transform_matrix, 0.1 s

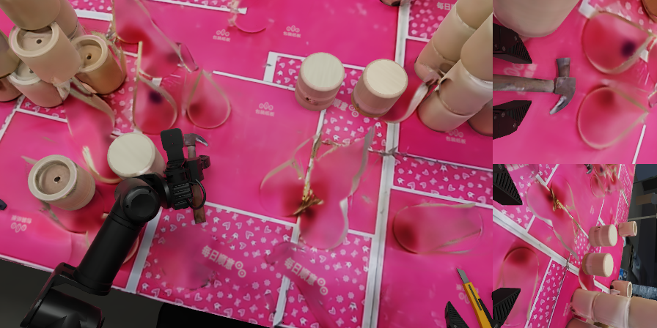R 267 -440 234, 75 33 -58, 39 -92 -2, 108. L 519 211 30, 44 15 -88, 31 -95 0, 55. Camera 214 5 1021, 31 5 -95, 14 -99 0
right matrix: 0.537 0.394 0.746 0.267 0.215 -0.919 0.331 -0.440 0.816 -0.017 -0.578 0.234; gripper: 0.108
left matrix: 0.840 0.314 0.443 0.519 0.277 -0.949 0.148 0.211 0.467 -0.002 -0.884 0.030; gripper: 0.055

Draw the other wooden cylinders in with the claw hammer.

left matrix: 0.842 0.305 0.444 0.519 0.269 -0.952 0.144 0.210 0.467 -0.002 -0.884 0.024; gripper: 0.048
